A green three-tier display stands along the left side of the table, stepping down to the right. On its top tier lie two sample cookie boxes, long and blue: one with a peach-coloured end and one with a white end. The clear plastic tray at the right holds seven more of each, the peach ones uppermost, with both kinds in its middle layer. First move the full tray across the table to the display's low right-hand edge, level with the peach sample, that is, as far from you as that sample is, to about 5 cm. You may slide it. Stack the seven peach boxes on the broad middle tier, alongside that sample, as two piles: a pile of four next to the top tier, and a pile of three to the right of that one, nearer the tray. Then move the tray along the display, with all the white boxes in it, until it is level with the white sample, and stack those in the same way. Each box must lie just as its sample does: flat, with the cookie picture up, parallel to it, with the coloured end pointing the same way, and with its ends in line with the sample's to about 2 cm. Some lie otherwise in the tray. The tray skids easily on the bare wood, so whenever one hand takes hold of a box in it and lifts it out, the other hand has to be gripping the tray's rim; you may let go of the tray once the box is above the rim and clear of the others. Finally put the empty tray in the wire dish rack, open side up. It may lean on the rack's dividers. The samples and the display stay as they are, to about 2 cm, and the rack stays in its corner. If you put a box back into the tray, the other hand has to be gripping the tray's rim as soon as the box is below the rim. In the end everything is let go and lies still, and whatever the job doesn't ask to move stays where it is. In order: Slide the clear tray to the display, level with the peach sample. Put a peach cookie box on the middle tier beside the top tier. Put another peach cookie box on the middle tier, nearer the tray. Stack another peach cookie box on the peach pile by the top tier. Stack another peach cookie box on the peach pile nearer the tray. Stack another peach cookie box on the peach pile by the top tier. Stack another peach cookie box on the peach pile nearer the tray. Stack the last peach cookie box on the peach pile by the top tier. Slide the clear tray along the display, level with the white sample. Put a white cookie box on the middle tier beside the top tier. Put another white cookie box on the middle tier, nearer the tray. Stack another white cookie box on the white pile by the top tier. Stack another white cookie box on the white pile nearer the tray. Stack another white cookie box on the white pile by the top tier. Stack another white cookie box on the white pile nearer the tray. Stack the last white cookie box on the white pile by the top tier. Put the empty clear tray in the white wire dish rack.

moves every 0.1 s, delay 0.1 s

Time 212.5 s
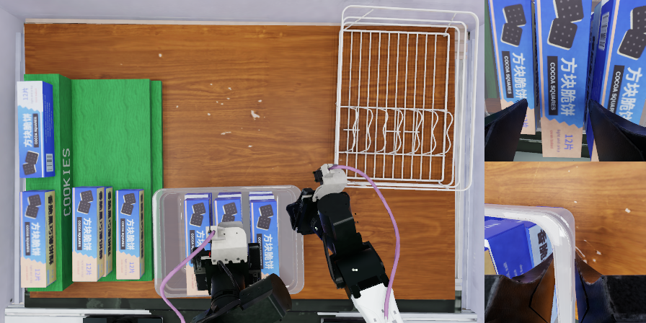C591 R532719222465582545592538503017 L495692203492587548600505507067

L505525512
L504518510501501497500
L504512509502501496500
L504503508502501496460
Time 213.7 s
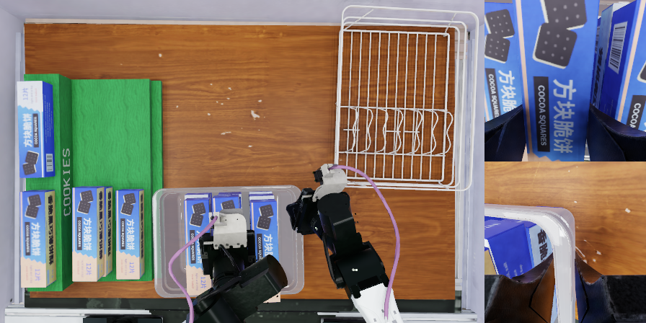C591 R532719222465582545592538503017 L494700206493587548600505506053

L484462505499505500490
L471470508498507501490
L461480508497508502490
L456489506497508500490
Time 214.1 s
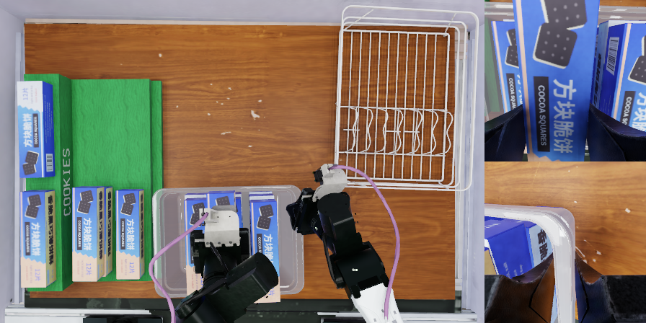C591 R532719222465582545592538503017 L489691210496587549600503503053

L457496505497508498490
L461501505498507493490
L466502508500506489490
L469504508502504487490
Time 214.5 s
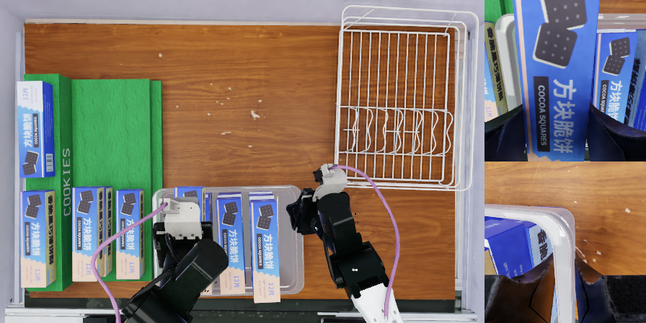C591 R532719222465582545592538503017 L472691212499589546600500501053

L471503507504503485490
L473503505504501486490
L474504504504501487490
L474505502503501492490
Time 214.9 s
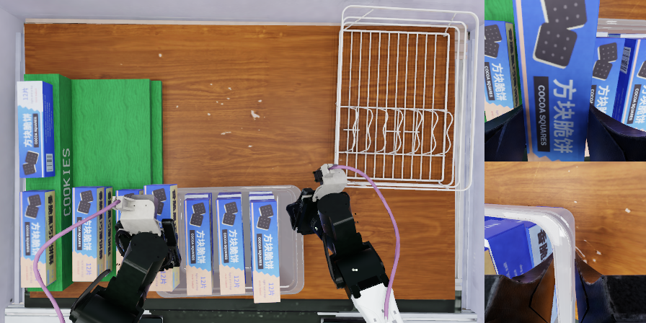C591 R532719222465582545592538503017 L458693212507588547599489505053

L473507500502501497490
L472508498501502502490
L470509497500503506490
L468511498500505508490
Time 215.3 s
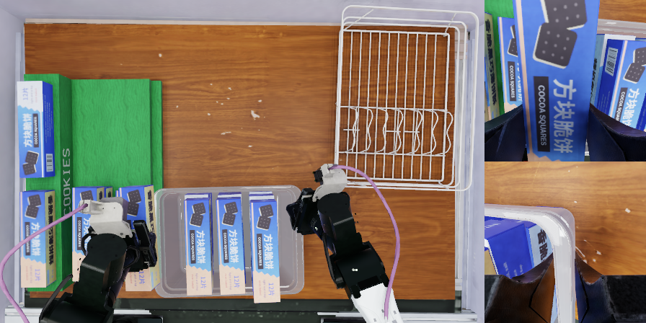C591 R532719222465582545592538503017 L447696211505588548599490508053

L469512499500506509490
L478510501501506507490
L485512502501506505490
L491513504502505504490
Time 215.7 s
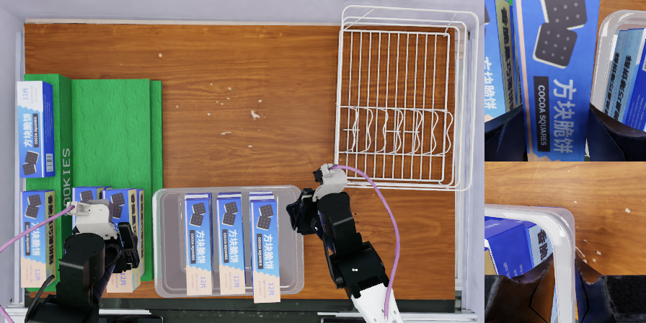C591 R532719222465582545592538503017 L438700209500588547600498504053

L492514504502504503490
L494513505502503503490
L496508506503502502490
L499506507503502501490
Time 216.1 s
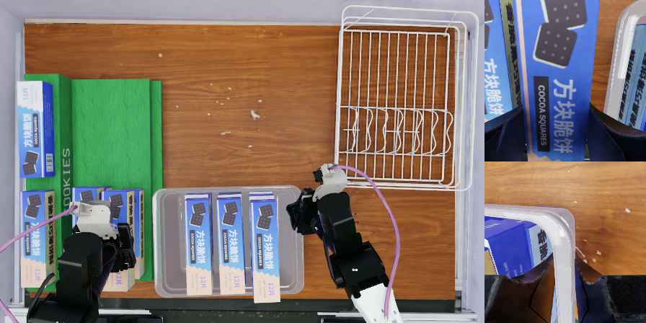C591 R532719222465582545592538503017 L435705208498589546600501501053

L500505506503501500490
L500506505
L500508504
L501508504
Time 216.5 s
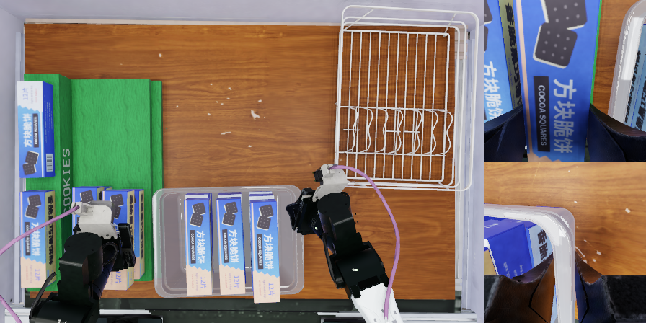C591 R532719222465582545592538503017 L434707208498588547600502500053

L502506504
L502503505
L502500506
L502499506
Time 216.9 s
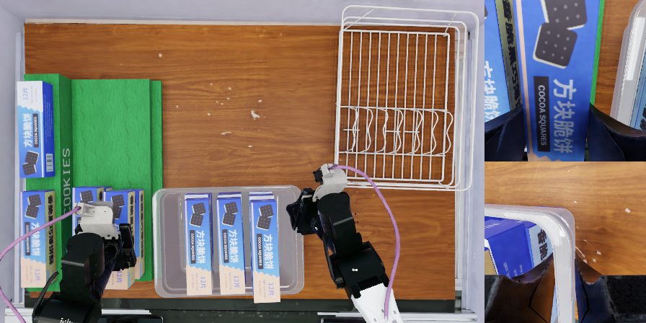C591 R532719222465582545592538503017 L434709208498588547600502500053

L502499505
L502499505
L502499504
L502500503
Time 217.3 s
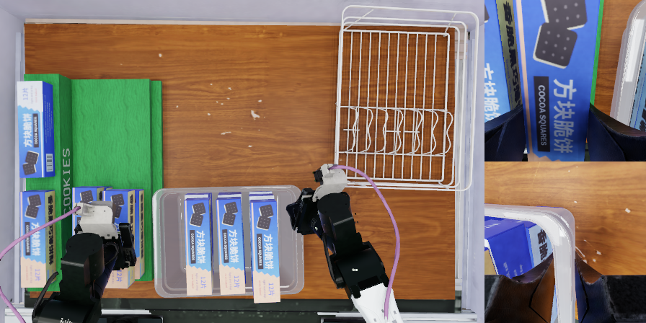C591 R532719222465582545592538503017 L434708208498587548600502500053

L502500502
L502501502
hold
hold
